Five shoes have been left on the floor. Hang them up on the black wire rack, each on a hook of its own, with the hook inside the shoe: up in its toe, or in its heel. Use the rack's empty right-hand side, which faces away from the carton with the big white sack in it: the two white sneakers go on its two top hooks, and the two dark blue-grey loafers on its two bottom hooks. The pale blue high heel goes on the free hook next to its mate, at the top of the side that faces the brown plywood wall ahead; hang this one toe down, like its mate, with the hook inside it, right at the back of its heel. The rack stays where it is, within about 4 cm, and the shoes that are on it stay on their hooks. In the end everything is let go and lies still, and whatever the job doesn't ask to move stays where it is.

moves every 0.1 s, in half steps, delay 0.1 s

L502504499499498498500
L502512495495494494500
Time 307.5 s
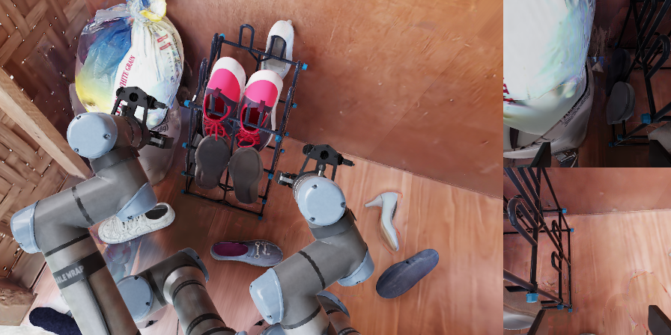C565 R556704335514588546595500470088 L457700362510586550596504474087

L506526489492486486500
L511544480486476478500
L515562471478466470500
L520576462472454462500
L525590454465444457500
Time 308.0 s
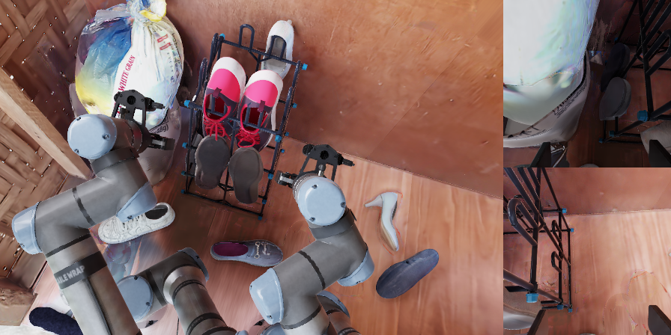C565 R556704335514588546595500470088 L458705360513588546598495482087

L532602444458436451500
L537610437452428447500
L543616430447420445500
L549618423441414443500
L552618417437410443500
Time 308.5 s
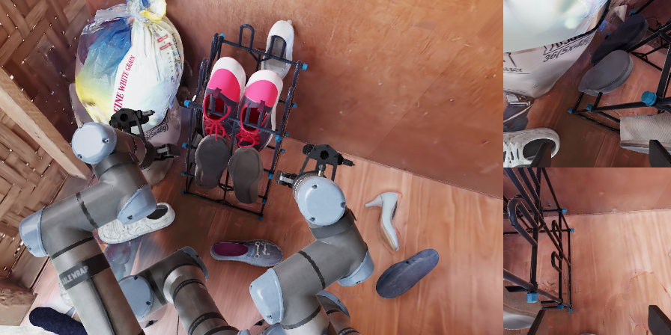C565 R556704335514588546595500470088 L463720351523592532593470520087

L557614413433408445500
L561610411430408448500
L565602411428408452500
L565596411425410455500
L566586413425412459500
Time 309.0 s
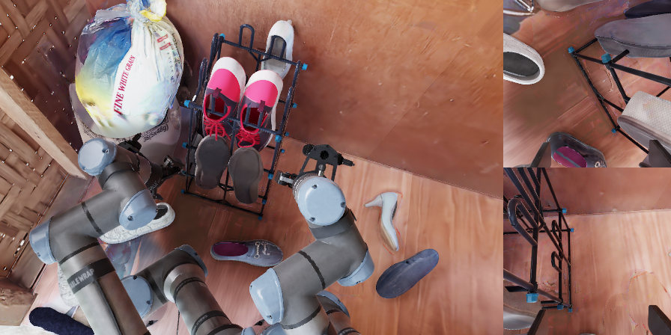C565 R556704335514588546595500470088 L471737339539591514561463570087

L566578418426418463500
L562568424428424467500
L558558430434430471500
L553548437438440475500
L544538447447448480500
